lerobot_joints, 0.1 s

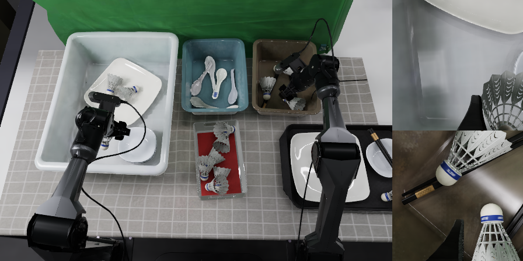R joints -3 133 -124 10 72 -43, 528 -279 88, 24 15 -96, 63 -78 3, 77. L joints -8 87 -72 15 64 -2, 342 309 165, 28 21 -94, -12 -96 -25, 60. Camera -16 -5 1016, 38 5 -92, 2 -100 -4
{"right_j1.pos": -2.9, "right_j2.pos": 132.9, "right_j3.pos": -124.3, "right_j4.pos": 10.2, "right_j5.pos": 72.0, "right_j6.pos": -42.9, "right_grip.pos": 77, "left_j1.pos": -8.1, "left_j2.pos": 86.9, "left_j3.pos": -71.6, "left_j4.pos": 14.9, "left_j5.pos": 63.5, "left_j6.pos": -2.5, "left_grip.pos": 60}

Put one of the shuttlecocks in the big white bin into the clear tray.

{"right_j1.pos": -2.9, "right_j2.pos": 132.9, "right_j3.pos": -124.3, "right_j4.pos": 10.2, "right_j5.pos": 72.0, "right_j6.pos": -42.9, "right_grip.pos": 75, "left_j1.pos": -8.1, "left_j2.pos": 86.9, "left_j3.pos": -71.5, "left_j4.pos": 14.9, "left_j5.pos": 63.5, "left_j6.pos": -2.4, "left_grip.pos": 58}
